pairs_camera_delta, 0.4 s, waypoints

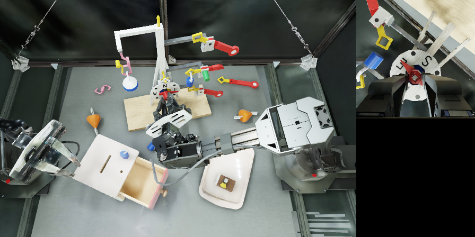R -36 -65 756, -2 -78 63, -78 41 48, 19. L -234 110 535, 90 41 -16, -44 82 -37, 14. Camera 821, 1 -42 -91

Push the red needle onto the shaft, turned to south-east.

R: position x=+3 y=-1 z=-1 rotation rx=-6.4 ry=-21.9 rz=+9.8 grip=-13 | L: position x=+0 y=+0 z=+0 grip=+1
